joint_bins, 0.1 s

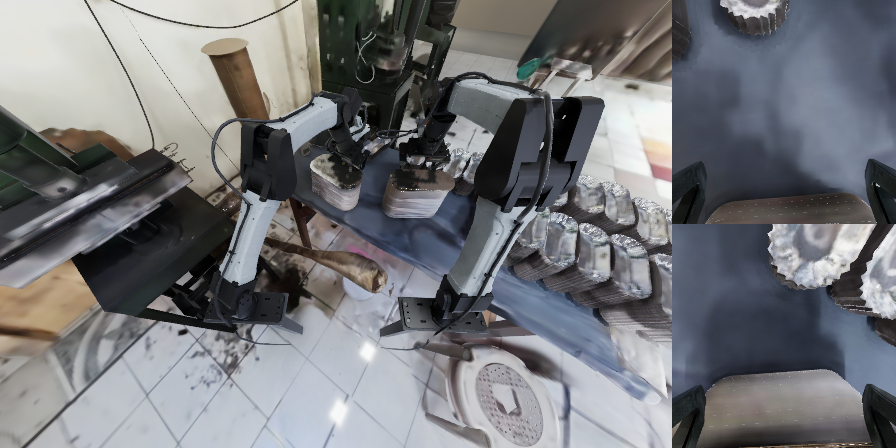R joints 3 115 103 -65 2 6, 436 -240 121, 21 -3 -98, -6 -100 2, 98. L joints -28 140 134 -61 5 10, 493 -23 93, 30 -27 -92, -64 -77 2, 97. Camera -84 4 545, 55 4 -83, 4 -100 -2

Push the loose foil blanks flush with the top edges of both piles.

128 121 127 128 130 129 255 128 126 125 127 128 128 255
